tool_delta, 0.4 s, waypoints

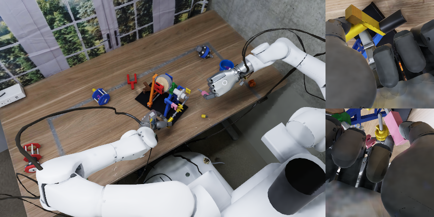R 205 900 585, -49 83 27, 83 35 43, 13, tips -53 -143 232, -53 -165 234, -24 -130 145, -1 -129 144, 15 -131 138. L 28 990 492, 68 73 8, -58 47 66, 15, tips -52 156 219, -53 180 219, -26 152 124, -7 162 127, 13 158 114. Camera 1093, 0 87 50, 100 0 0

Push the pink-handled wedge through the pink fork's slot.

R500500500500500500487t499501500i500500500r500500500l500500500 L489505489500501497485t500500500i500500500
